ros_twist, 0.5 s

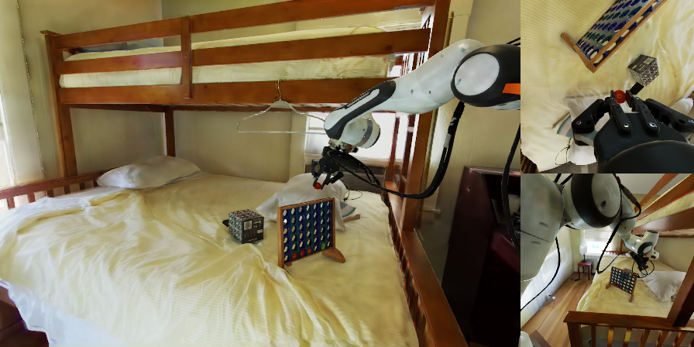R 730 -263 274, 40 8 -91, 71 60 36, 30. Camera 161 603 523, 71 -67 -20, -68 -73 2

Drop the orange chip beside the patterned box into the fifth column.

twist: {linear: {x: -0.027, y: 0.084, z: 0.039}, angular: {x: -0.45, y: -0.19, z: 0.50}}
gripper: {position: 0.000}
